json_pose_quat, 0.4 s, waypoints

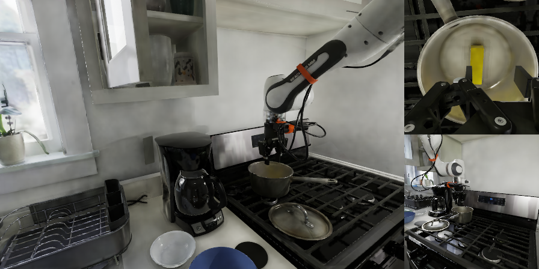R 580 29 183, 0 0 -100, 11 99 0, 55. Camera 49 671 494, 84 -49 -22, -51 -86 -5
{"arm": {"position": [0.580, 0.029, 0.183], "rotation": [0.001, 0.055, 0.998, 0.001], "gripper": 0.055}}

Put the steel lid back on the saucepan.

{"arm": {"position": [0.412, 0.099, 0.169], "rotation": [-0.002, 0.067, 0.998, -0.002]}}
